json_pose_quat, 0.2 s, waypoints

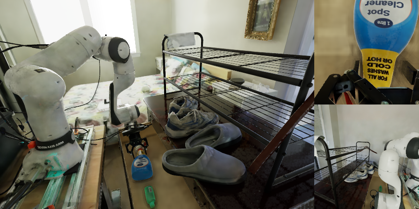R 307 197 -267, 11 -60 -79, -99 -5 -11, 75. Camera 279 -564 427, 19 89 -42, 97 -24 -7
{"arm": {"position": [0.307, 0.197, -0.267], "rotation": [0.184, 0.674, -0.664, 0.266], "gripper": 0.075}}

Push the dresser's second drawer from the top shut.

{"arm": {"position": [0.306, 0.205, -0.252], "rotation": [0.183, 0.674, -0.665, 0.266], "gripper": 0.076}}
